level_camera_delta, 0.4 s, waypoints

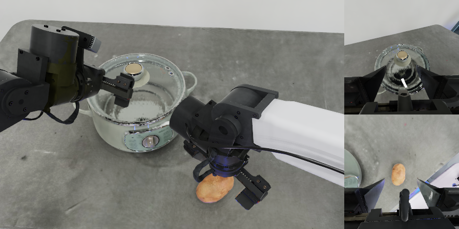R 102 508 244, 14 97 18, 66 4 -75, 88. L -120 401 413, 37 58 73, 89 0 -45, 79. Camera 616, 0 79 62, 100 0 0

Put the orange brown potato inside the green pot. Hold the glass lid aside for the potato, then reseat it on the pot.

R492507499492506501500 L510497508500501500499
